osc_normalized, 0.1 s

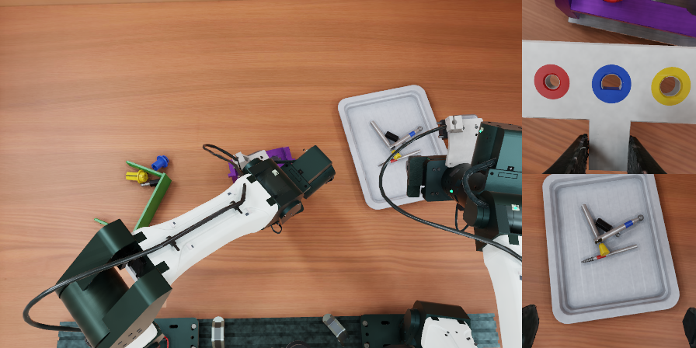R 273 -272 179, 58 2 -82, 3 -100 0, 87. L 232 19 79, 22 8 -97, 38 -93 1, 21. Camera 17 19 892, 33 1 -95, -2 -100 -2

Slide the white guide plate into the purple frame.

[0.000, 0.000, 0.000, 0.000, 0.000, 0.000, -1.00, 0.020, -0.017, -0.075, -0.003, 0.004, -0.041, 1.00]
